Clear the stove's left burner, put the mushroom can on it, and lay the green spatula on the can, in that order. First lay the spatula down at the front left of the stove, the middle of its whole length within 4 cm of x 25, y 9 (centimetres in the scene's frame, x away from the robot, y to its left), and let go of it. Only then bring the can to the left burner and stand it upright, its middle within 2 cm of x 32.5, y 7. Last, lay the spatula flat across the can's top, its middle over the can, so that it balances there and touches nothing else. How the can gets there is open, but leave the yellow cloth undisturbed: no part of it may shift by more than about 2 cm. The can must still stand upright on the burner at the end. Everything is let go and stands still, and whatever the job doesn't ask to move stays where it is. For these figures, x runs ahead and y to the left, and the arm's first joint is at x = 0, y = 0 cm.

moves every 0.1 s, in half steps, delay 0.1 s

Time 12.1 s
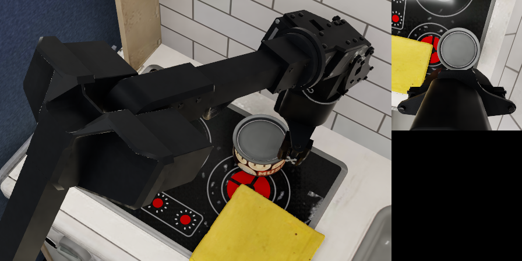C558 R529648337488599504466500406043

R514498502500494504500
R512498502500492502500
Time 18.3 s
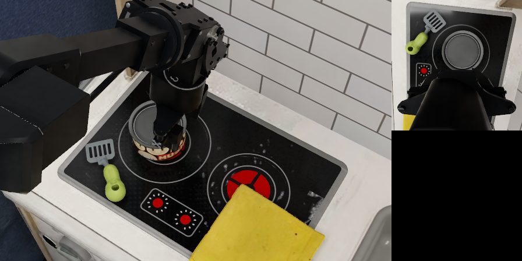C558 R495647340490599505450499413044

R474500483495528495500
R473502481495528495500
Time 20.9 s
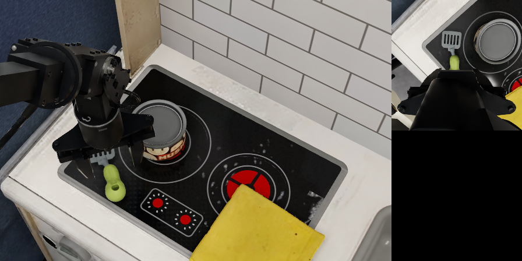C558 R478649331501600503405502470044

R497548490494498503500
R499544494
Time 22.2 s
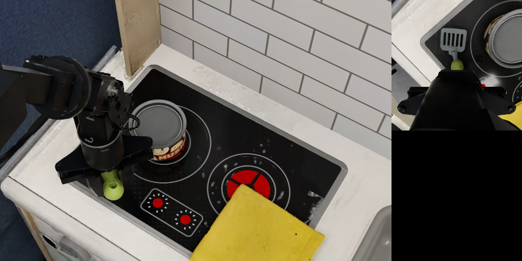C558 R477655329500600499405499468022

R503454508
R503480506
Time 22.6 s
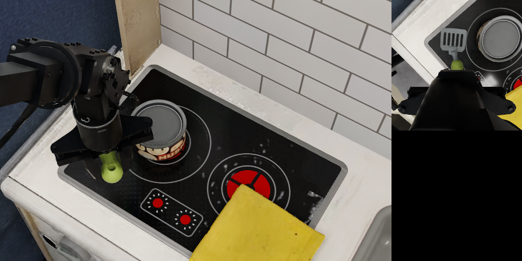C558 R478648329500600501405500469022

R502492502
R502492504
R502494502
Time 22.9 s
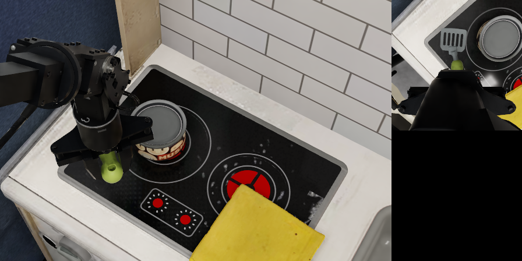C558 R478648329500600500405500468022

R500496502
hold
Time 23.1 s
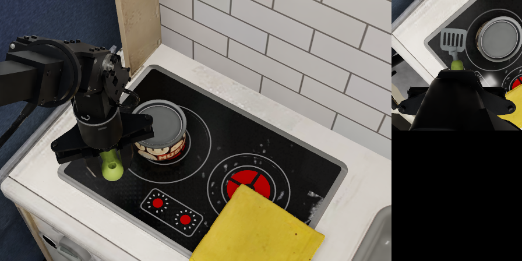C558 R478647330500600501405501469022

hold
hold
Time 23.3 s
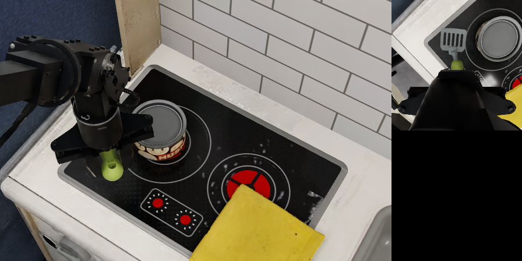C558 R478647330500600501405501469022

R518502514498500502490
R535508526
R545510539
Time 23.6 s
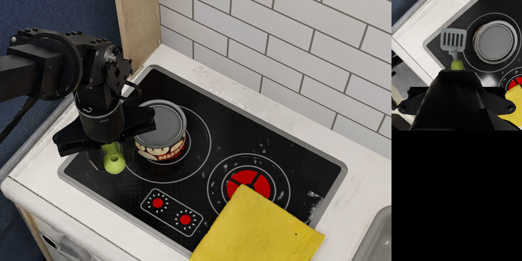C558 R481646334501600502405502468022

R545510535494504503490
R538506533
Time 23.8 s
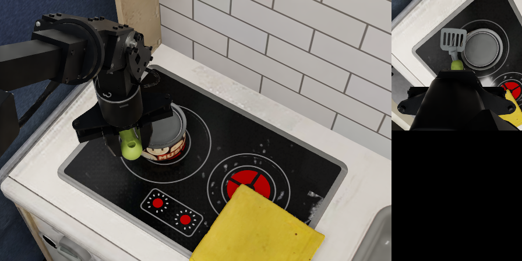C558 R484646337501600501405501468022

R522508515
R520512512
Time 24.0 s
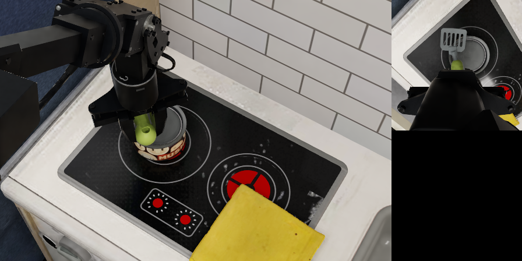C558 R487646340501600501405501469022

R520516514
R520516514
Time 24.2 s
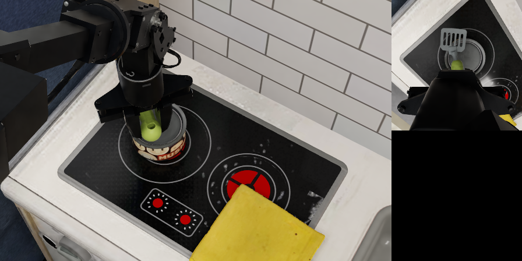C558 R489646342501600501405501469022

R517514508
R513518504
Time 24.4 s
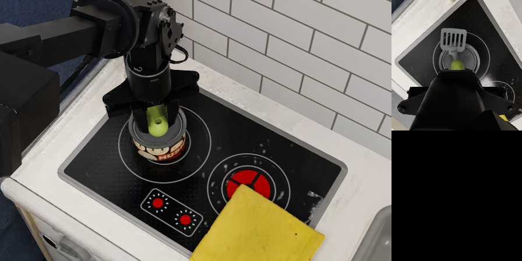C558 R490647343501600501405501469022

R508522501
R506524501500498500490
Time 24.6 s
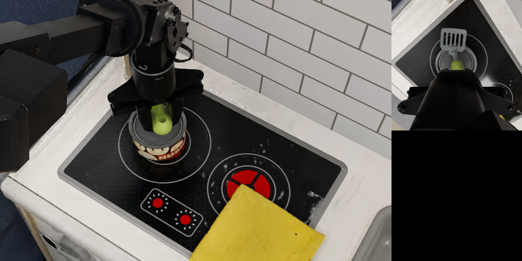C558 R491648344500600500405500470022

R506522501
R508520503
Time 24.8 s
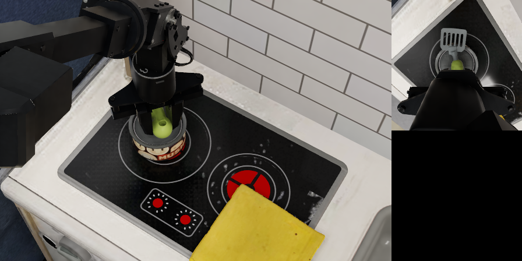C558 R491649344500600500405500469022

R506516499500500500514
R506510499502500500514
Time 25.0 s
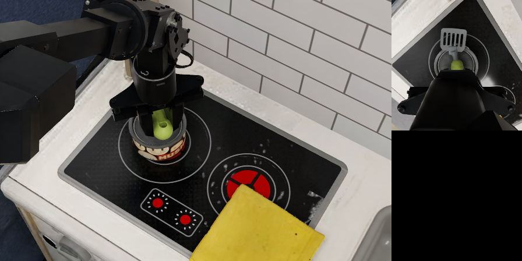C558 R491650344500600500405500469024

R506508499502500500510
R506508499
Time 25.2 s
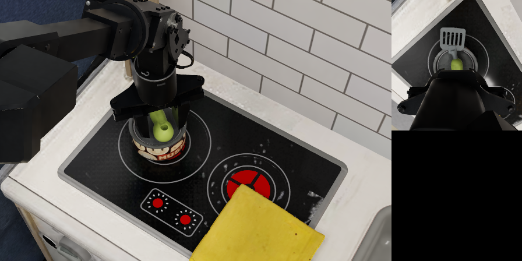C558 R491651344500600500405500469035

R506508499
R504508500
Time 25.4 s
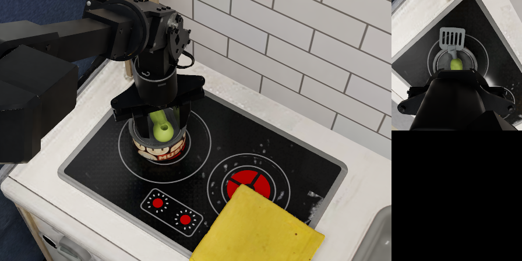C558 R491651344500600500405501469036

R502508498
R500506498
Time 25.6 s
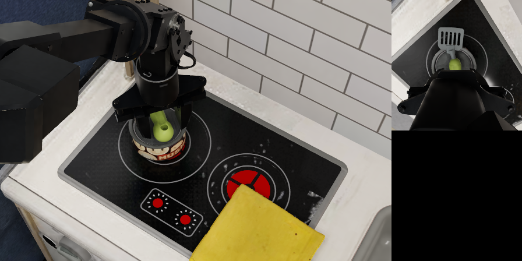C558 R492651344501600501405501469036

hold
hold
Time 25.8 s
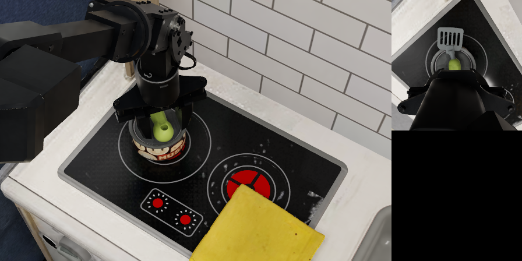C558 R492651344501600501405501469036

hold
R500474500500500500505
R498446500500500500505
R500428498
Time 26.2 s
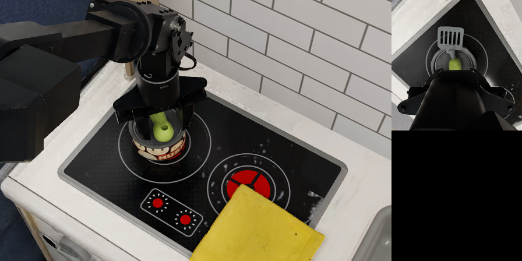C558 R492650344500600500405500469039

R502414504
R500418502
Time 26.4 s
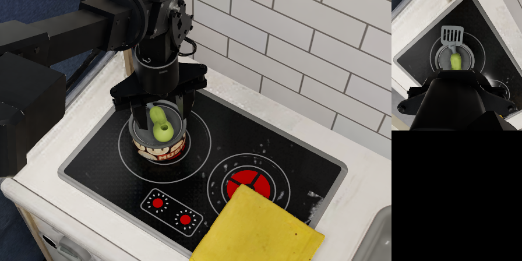C558 R492643344500600499405500469040

R500424502
R500452500
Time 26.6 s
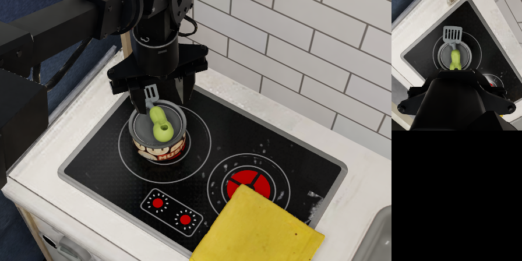C558 R492636344500600500405500468040

R498478502
R498492498
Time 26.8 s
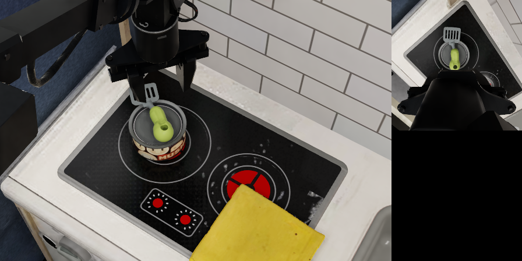C558 R492633344500600501405501468040

R498492498
R498492498
R498492498
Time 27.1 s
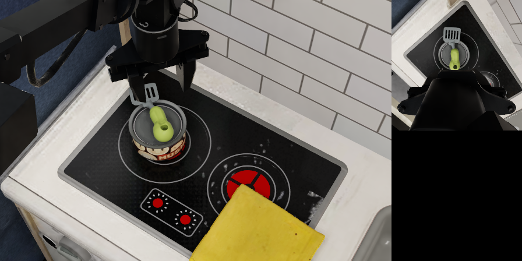C558 R492633344500600501405500468040

R498494500
R498496500
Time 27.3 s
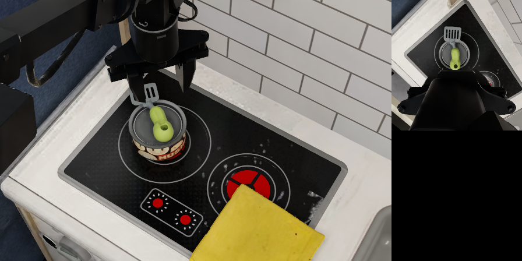C558 R492632344500600501405500468040

hold
hold
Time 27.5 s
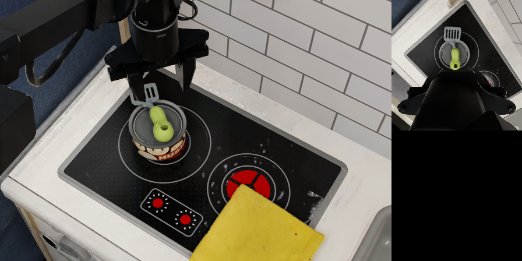C558 R492632344500600501405500468040

hold
hold
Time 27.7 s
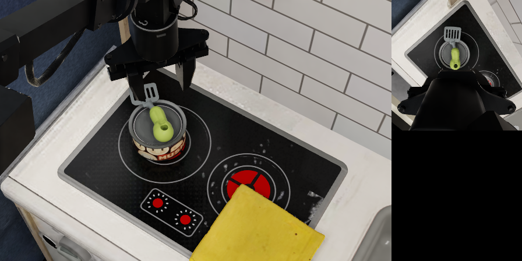C558 R492632344500600501405500468040

hold
hold
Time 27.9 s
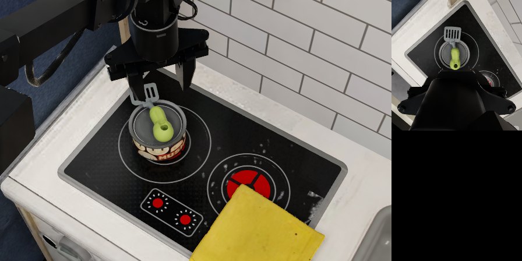C558 R492632344500600501405500468040

hold
hold
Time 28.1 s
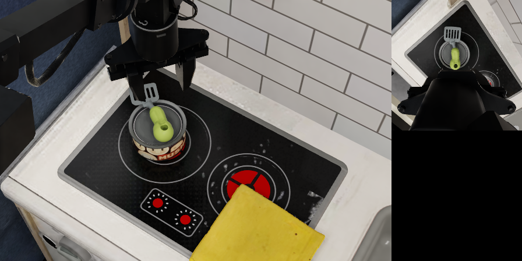C558 R492632344500600501405500468040

hold
hold
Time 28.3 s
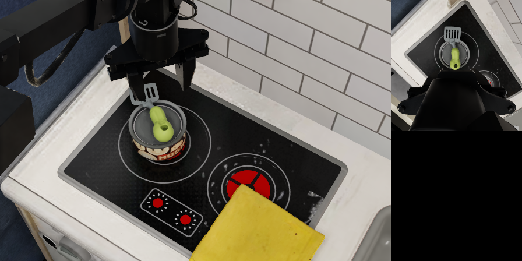C558 R492632344500600501405500468040

hold
hold
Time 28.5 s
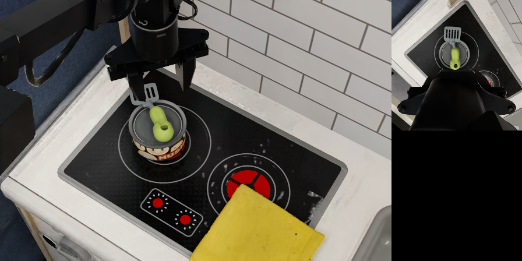C558 R492632344500600501405500468040

hold
hold
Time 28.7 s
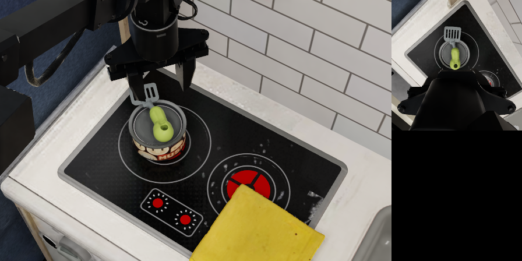C558 R492632344500600501405500468040

done
